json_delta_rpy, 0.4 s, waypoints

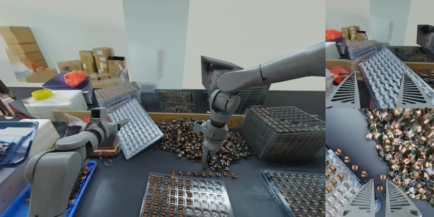R 299 -191 56, 0 0 -100, 66 -75 0, 29. L 447 268 203, 94 0 -34, 0 -100 0, 119. Base. Camera -119 25 600, 87 0 -50, 0 -100 1

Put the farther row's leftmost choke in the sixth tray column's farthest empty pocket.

{"right": {"position": {"x": 10.6, "y": -6.5, "z": -11.5}, "rotation": {"roll": -0.1, "pitch": 0.2, "yaw": -2.6}, "grip": 0.25}, "left": {"position": {"x": 0.0, "y": 0.0, "z": -0.1}, "rotation": {"roll": 0.1, "pitch": 0.1, "yaw": 0.1}}, "base": {"forward": -0.1, "left": 0.0, "turn_left": 0.0}}
